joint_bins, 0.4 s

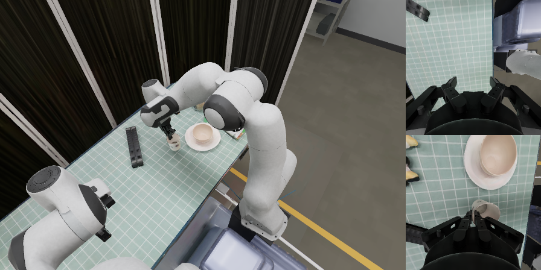R joints 3 19 -2 -119 1 128 47, 540 -234 109, -18 -1 -98, -98 2 18, 7. L joints -1 -40 -1 -154 1 113 44, 326 244 289, -3 3 -100, -100 2 3, 85. Camera -57 167 1049, 40 -45 -80, -75 -67 0

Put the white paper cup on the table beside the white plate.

128 141 129 127 128 141 128 21 128 128 128 128 128 128 128 255
